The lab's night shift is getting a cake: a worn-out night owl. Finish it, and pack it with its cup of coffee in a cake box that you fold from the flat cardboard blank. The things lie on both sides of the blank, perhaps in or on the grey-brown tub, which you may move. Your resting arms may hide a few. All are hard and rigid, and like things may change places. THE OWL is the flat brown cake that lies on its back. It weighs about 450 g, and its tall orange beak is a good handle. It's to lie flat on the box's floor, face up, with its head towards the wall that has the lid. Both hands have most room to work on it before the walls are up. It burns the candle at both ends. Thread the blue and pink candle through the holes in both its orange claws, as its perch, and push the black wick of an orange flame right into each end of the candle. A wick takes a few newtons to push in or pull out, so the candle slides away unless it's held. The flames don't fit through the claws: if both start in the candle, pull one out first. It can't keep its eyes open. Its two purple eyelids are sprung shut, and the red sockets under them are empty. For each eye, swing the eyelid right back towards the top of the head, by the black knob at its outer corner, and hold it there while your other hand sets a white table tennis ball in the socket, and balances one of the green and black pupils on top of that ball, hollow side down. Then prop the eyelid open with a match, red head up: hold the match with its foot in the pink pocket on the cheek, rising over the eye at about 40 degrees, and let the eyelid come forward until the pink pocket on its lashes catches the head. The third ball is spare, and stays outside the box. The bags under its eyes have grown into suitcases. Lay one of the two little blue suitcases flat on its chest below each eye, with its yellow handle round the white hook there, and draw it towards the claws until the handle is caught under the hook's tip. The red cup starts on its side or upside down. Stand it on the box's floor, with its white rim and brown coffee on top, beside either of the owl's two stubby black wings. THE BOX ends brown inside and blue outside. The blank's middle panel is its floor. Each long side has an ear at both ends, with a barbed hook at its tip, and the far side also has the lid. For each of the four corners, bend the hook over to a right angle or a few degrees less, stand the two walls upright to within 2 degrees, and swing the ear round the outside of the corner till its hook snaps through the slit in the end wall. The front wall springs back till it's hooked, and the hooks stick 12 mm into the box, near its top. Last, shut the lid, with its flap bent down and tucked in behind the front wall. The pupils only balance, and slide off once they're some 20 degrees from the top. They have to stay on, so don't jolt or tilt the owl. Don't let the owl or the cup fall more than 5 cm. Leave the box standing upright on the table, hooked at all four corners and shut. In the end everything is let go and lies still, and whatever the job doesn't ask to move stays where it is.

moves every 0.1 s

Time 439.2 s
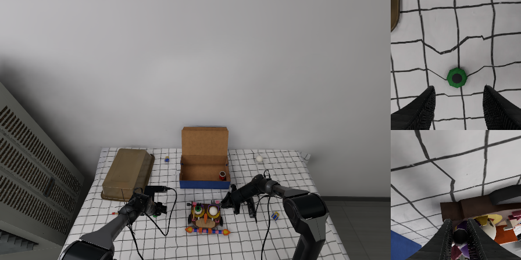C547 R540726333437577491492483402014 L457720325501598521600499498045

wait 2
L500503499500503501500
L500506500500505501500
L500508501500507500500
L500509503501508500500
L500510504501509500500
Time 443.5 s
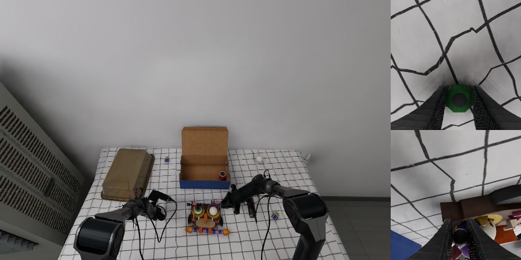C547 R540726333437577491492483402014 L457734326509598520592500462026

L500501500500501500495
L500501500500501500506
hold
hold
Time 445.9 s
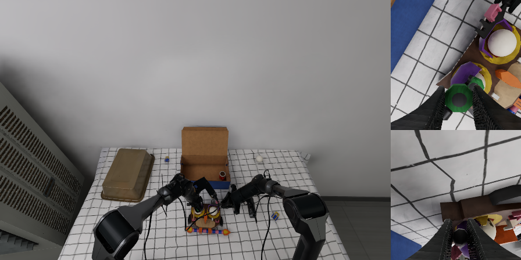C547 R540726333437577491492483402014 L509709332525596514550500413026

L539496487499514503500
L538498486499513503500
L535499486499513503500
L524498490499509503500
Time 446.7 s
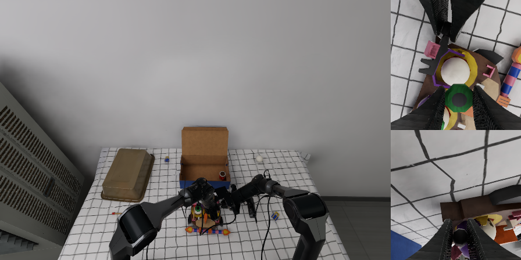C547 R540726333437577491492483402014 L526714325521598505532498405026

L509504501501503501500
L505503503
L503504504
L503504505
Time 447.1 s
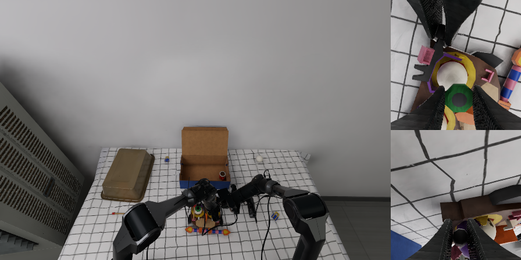C547 R540726333437577491492483402014 L527716324520598504530498405026

L504504506
L504505507
L503502506
L502500505
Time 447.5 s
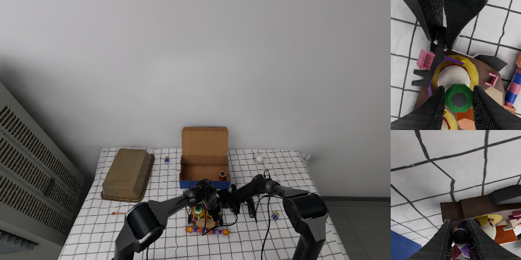C547 R540726333437577491492483402014 L527718325520598504529498404026

L501498504
L501497504
L501497504
L501497504
L501498504
L501497504
L501497504
L501497504
L501498504
L501497504
L501497503
L501498503
L501498503
L501498503
L501498503
L501498503
L500498503
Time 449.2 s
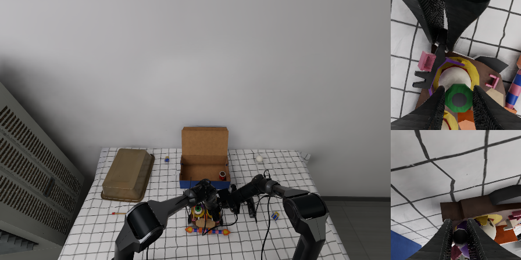C547 R540726333437577491492483402014 L528718325520598505529499404026

L500498502
L500498502
L500498502
L500498501
L500498501
L501498501
L500498501
L500498502
L500498502
L500498501
L501498501
L501498501
L501501504500499499500
L501503506
L502503506501499500500
L503504505
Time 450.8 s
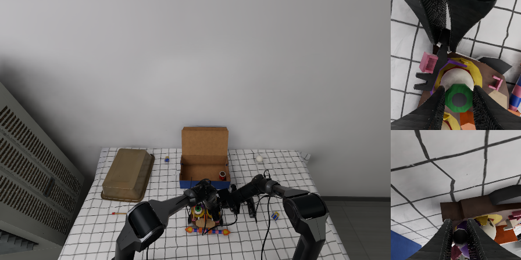C547 R540726333437577491492483402014 L528720326520598505529499404026

L503504505
L503504504
L502505503
L502503502
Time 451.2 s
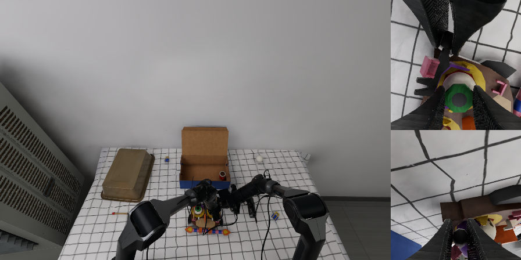C547 R540726333437577491492483402014 L528721327520598506529500404026

L501502501
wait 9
L501500499
L501499497
L501499497
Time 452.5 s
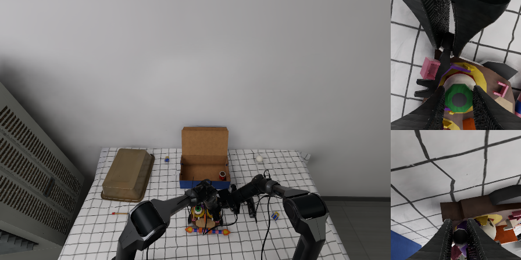C547 R540726333437577491492483402014 L528722327520598506530500405026

hold
hold
hold
L501499499
hold
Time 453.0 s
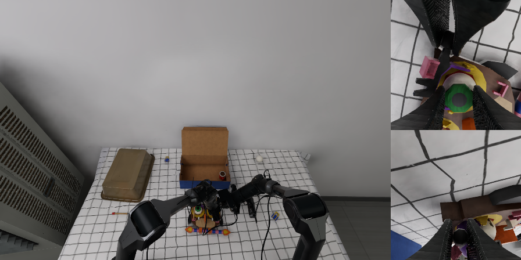C547 R540726333437577491492483402014 L528722327520598506530500405026

hold
hold
L501499499
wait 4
L500499500500500499514
L500499500500500499512
L500499501500500499506
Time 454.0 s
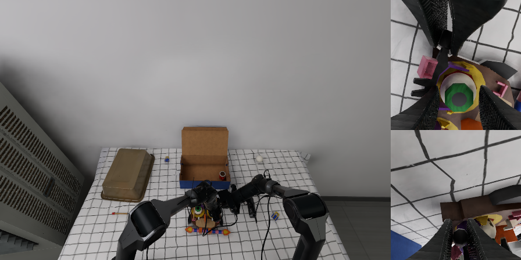C547 R540726333437577491492483402014 L528722327520598506530500405037

L501498501
L501498501
L501498501
L501498501
L501498501
L501498500
L500498501
L500498501
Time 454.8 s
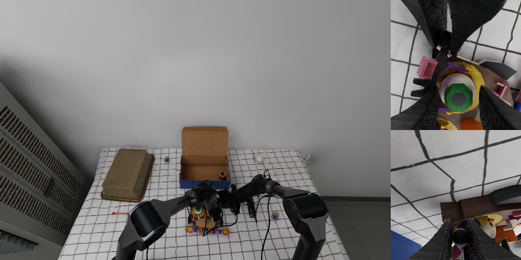C547 R540726333437577491492483402014 L528722326521598506530499405037

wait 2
L498487498
L496475494500499500500
L491474497498492500500
L486479502496485500500
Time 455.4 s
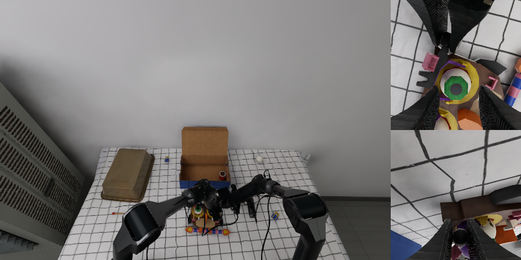C547 R540726333437577491492483402014 L528715326523597507534499406037

L483486508496480499500
L482490513496477498500
L480493514495476498495
L477495513495476498495
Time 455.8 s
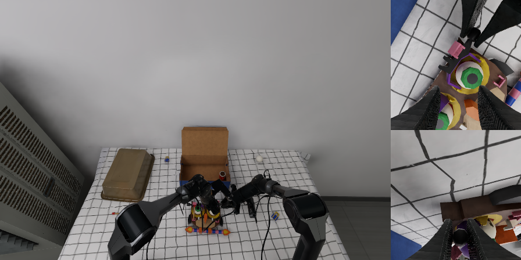C547 R540726333437577491492483402014 L523711330524597509555495417034

L476496512494476499492
L475496512494476498492
L474496512494476498494
L473496512494475498500
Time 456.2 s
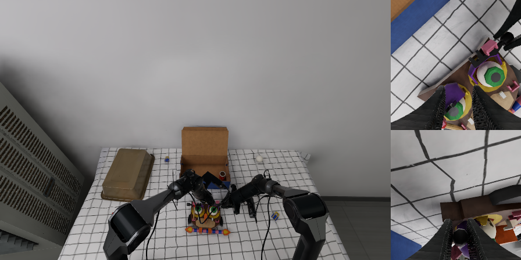C547 R540726333437577491492483402014 L516709336524596511574489434025

L471497512495475498500
L470497511495475498500
L469498511494476498500
L469498511495476498500
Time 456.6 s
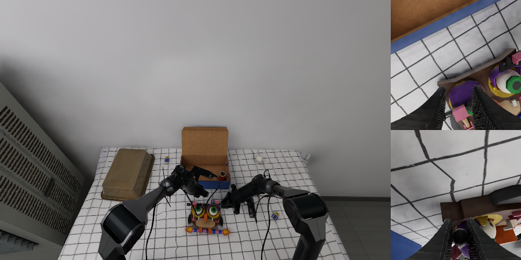C547 R540726333437577491492483402014 L507707341523596514589485457025

L468499510495476498500
L467500509494476498500
L466500509494476498500
L466500508494476498500
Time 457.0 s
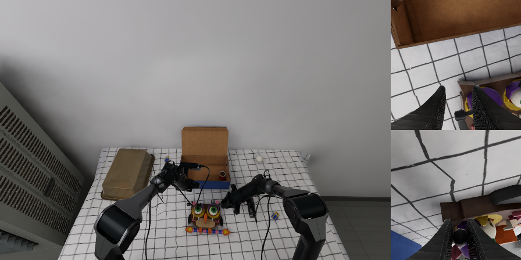C547 R540726333437577491492483402014 L496706346522596516597481482025

L465501506494476498500
L464502504494475498500
L463503503494475498500
L463503502494476498500
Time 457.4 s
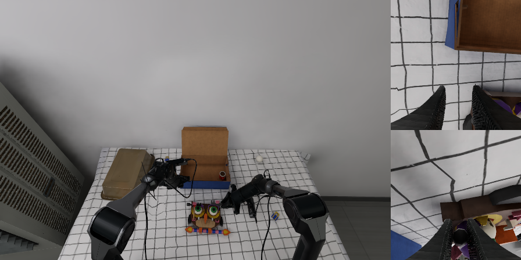C547 R540726333437577491492483402014 L485706349520596518597478509025

L465504501494478498500
L470504500495480498500
L475504498495483499500
L484503497496489499500
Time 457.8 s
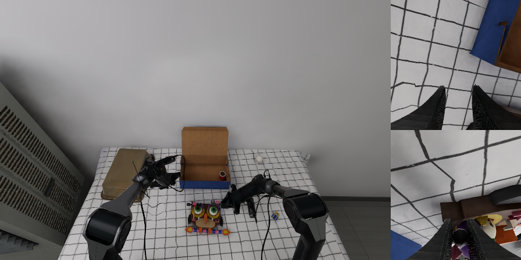C547 R540726333437577491492483402014 L476707351518597519593477530025

L487503497496491499500
L487503496496492499500
L488503495496492499500
L489503495496493500500
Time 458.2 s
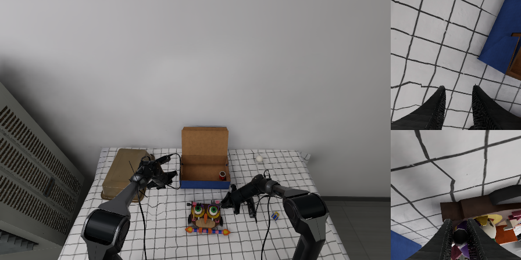C547 R540726333437577491492483402014 L472707351517597519590477537025

L490503495497493500500
L489503495497493500500
L489503496497493500500
L491503497497495500500
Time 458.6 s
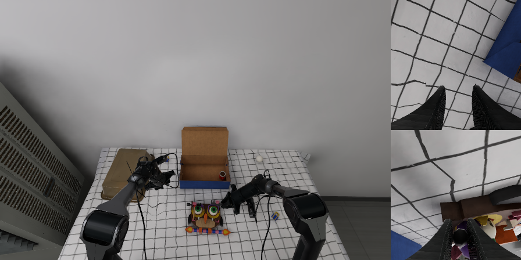C547 R540726333437577491492483402014 L469707351516597519587477544025

L494503497497497500500
L496503496
L498503496
L499503496
L499503496
L499503496
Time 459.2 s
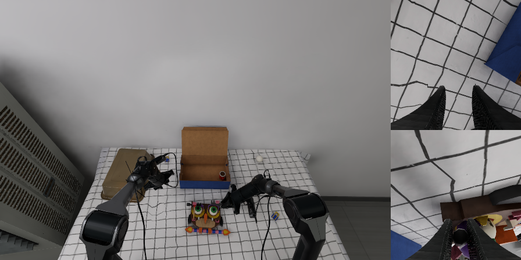C547 R540726333437577491492483402014 L469707351516597519586477545025

L499503495
L499502496
L499502498
L499502498
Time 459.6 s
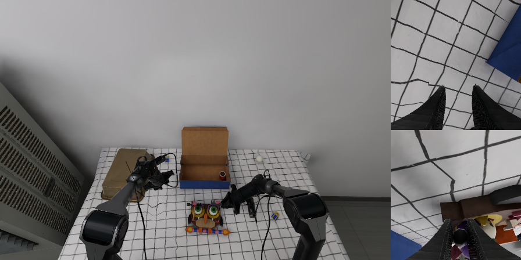C547 R540726333437577491492483402014 L468707350516597517586477545025

L499502499
L499502499
L499502499
L499502498
L499502498
L499502499
L499501499
L499501499
L499502499
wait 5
L487503499498492499500
L475504498497485499500
L467506496496479498500
L465506495496477498500
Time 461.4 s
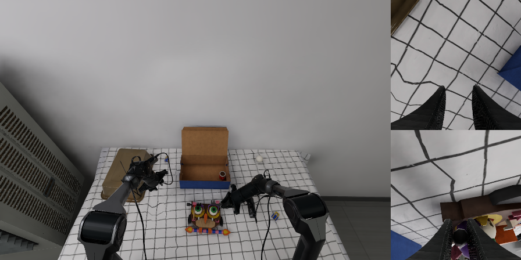C547 R540726333437577491492483402014 L460709350514598516577479560025

L465505493496477497500
L465504493496477497500
L466505492496478497500
L467505490496478497500
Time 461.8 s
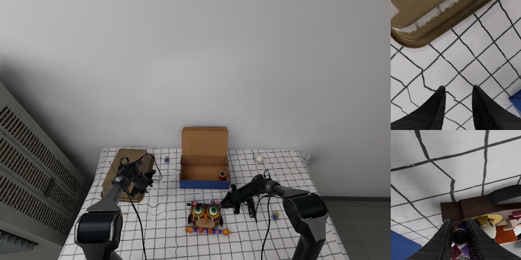C547 R540726333437577491492483402014 L448712348513598515558481579025

L468506488496478497500
L468506487496477497500
L469507485496477497500
L470507484495477497500
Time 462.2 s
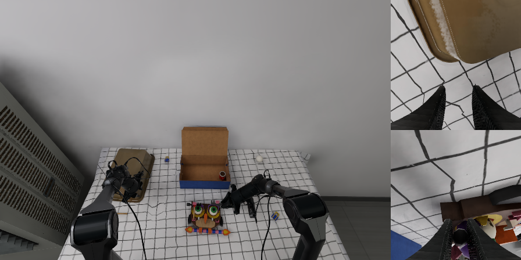C547 R540726333437577491492483402014 L437714344512599512535484593025

L471507483495477497500
L472507483495478497500
L473509480495478496500
L475510479494478496500
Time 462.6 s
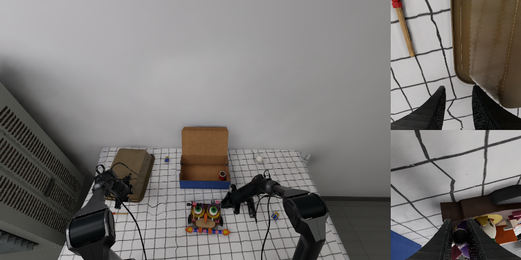C547 R540726333437577491492483402014 L426716339512599511509488599025

L484508485496485497500
L487508485496486497500
L488508485496487497500
L488508485496487497500
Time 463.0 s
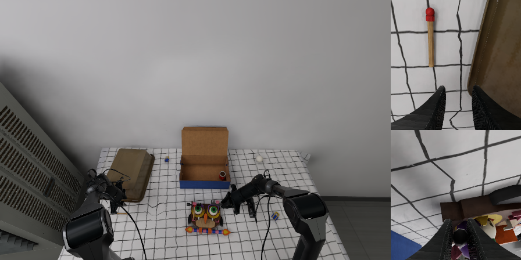C547 R540726333437577491492483402014 L421719334513599509492492599025

L492506489497491498500
L495506491497493498500
L496506491497493498500
L495506491497493497500
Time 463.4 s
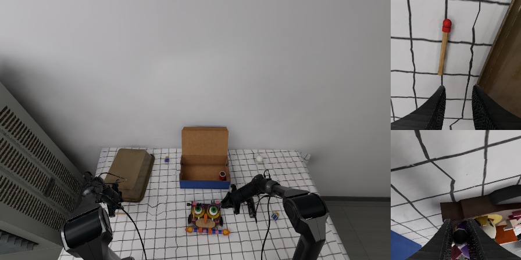C547 R540726333437577491492483402014 L418720332514599507483495598025

L496505491497493497500
L497505492498494498500
L497505492497494498500
L497505492497494498500
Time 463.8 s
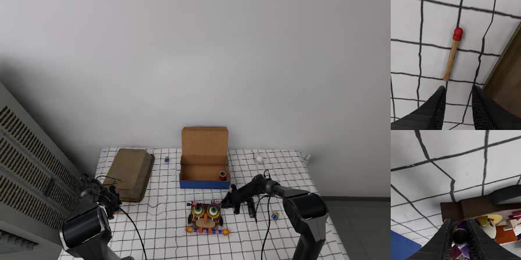C547 R540726333437577491492483402014 L416721329515599506476498597025

L498504494498496498500
L500503496
L502502497
L502502498
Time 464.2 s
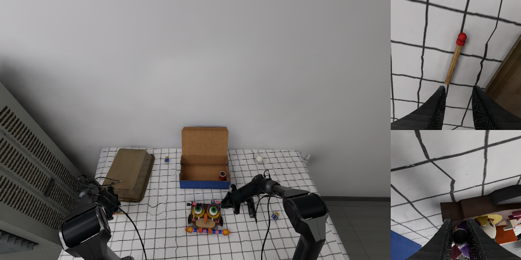C547 R540726333437577491492483402014 L415722329515599506473499596025

L502502498
L502502498
L502502498
L502501498
L502501498
L502501498
L501501499
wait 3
L501503499500502502500
L502506499499504503500
L501507499499504504500
L500507501500505505500
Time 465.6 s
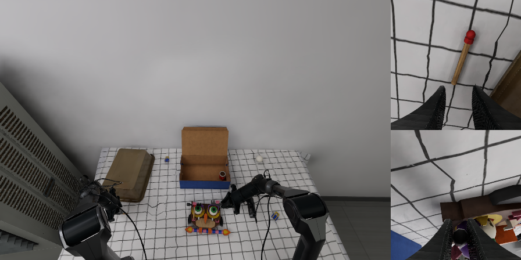C547 R540726333437577491492483402014 L417724327516599503475501597025

L499508501500505506500
L499508501500505505500
L499508501500505505500
L499508501500505506500
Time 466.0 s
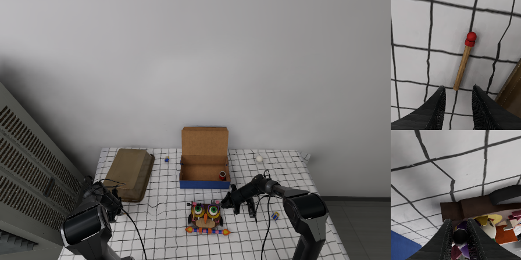C547 R540726333437577491492483402014 L417726327512599502479501598025

L499508501500505506500
L499508501500504506500
L499509501500505506500
L499507501500504505500
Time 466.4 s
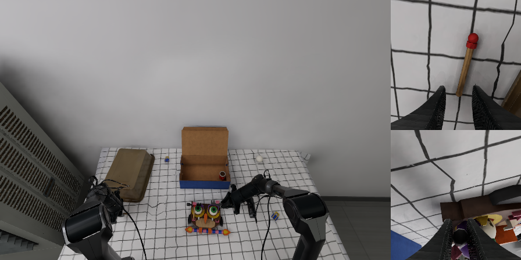C547 R540726333437577491492483402014 L418728326508600500483501599025

L499508502500504505500
L499508502501504504500
L498507502501503504500
L498507502501503503500
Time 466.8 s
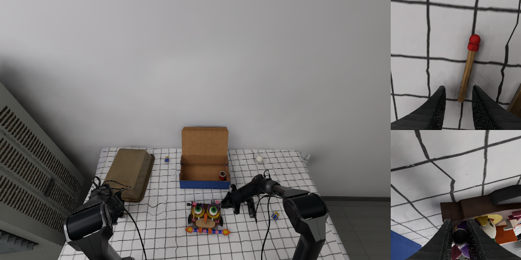C547 R540726333437577491492483402014 L418731326505600500486501599025

L498507503501503503500
L499508503501502502500
L499509503501502502500
L499509503
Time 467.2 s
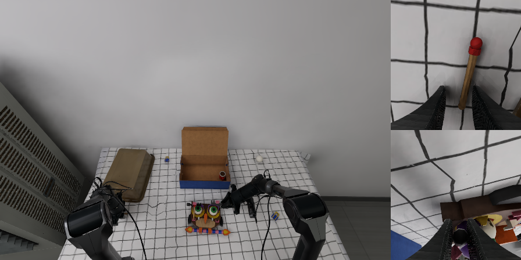C547 R540726333437577491492483402014 L418733326505600499486501599025

L499509503
L499506504
L500500500500500500500
hold
L500500500
L500499501
L499498501
L499497500
L500497501
L500497501500501501495
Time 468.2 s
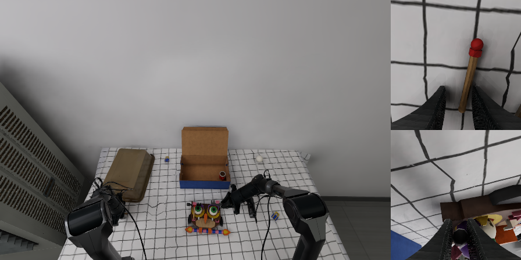C547 R540726333437577491492483402014 L418734326505600499486501599023

L500497501500501501495
L499497501501500501492
L499497501501500501492
L499498501501501501493
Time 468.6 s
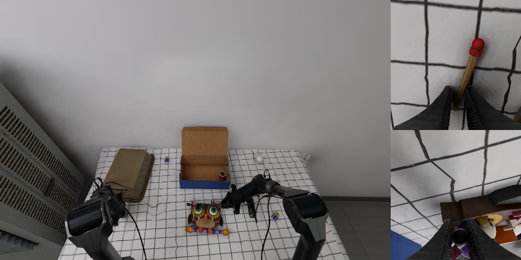C547 R540726333437577491492483402014 L418734325505600499486502599013

L499498502501501501494
L499497502501501501495
L499497501501501501495
L499497502501501501495
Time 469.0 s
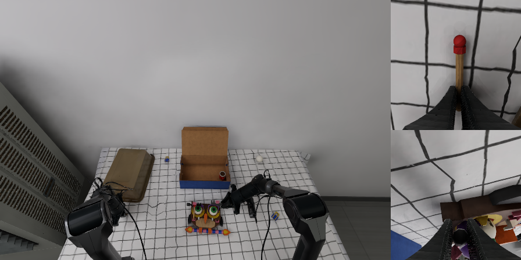C547 R540726333437577491492483402014 L418734325505600499486502599005

L499498502501501501495
L499498502
L499497501
L499497502501501501506
L499498502
L499498501
L499497501
L499497502
L499498502
L499498501
L499497502
L499497502
L499498502
L499498502
L499497502
L499497502
L499498502
L499498502
L499497502
L499497501
L499498502
L499498502
L499497502
L499497502
L499498502
L499498502
L499497502
L499497502
L501484502501502502500
L502470502502503502500
L511465503503509505500
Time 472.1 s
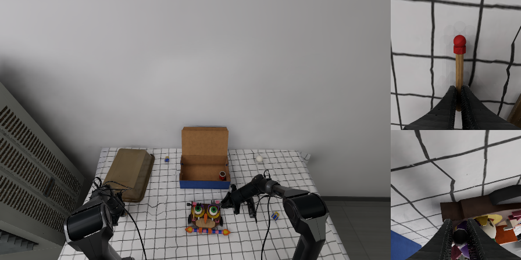C547 R540726333437577491492483402014 L419730325505600499487501599005

L520466506504515508500
L526471508505520510500
L528476507505521511500
L529479506504522511500
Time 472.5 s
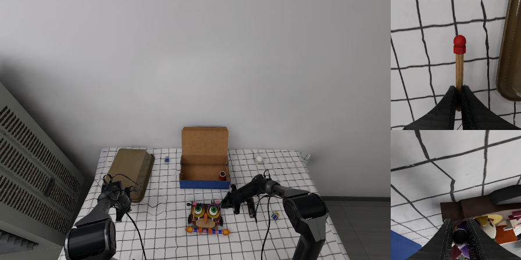C547 R540726333437577491492483402014 L428721327496600505508496600005

L529481506505522511500
L529481507505522510500
L529482507506522510500
L530482508506522509500
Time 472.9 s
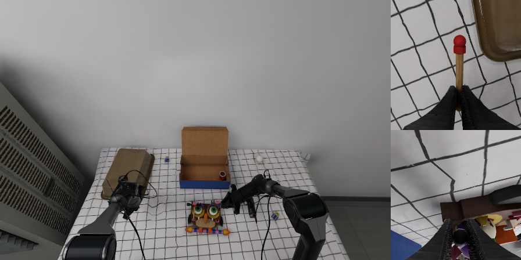C547 R540726333437577491492483402014 L438715329488599512533493594005

L531482509507522509500
L533482510507522509500
L534482511508522509500
L537482513508522508500
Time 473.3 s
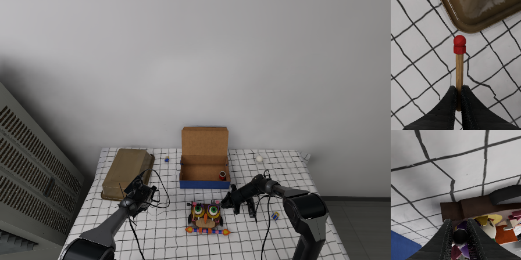C547 R540726333437577491492483402014 L450712330483597520556492582005

L539482515509522507500
L542482515509521506500
L543484514509521506500
L532487511507515505500
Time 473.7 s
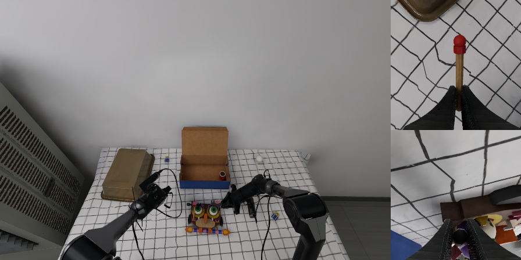C547 R540726333437577491492483402014 L463708332484594531574491566005

L533490510507514504500
L537491509506515504500
L536491508506514504500
L538492507506515504500
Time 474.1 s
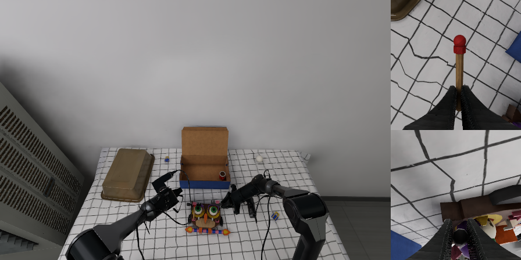C547 R540726333437577491492483402014 L474707333485591538584491553005

L541492506507515504500
L542493506507515503500
L543494504507515503500
L545495502506515503500
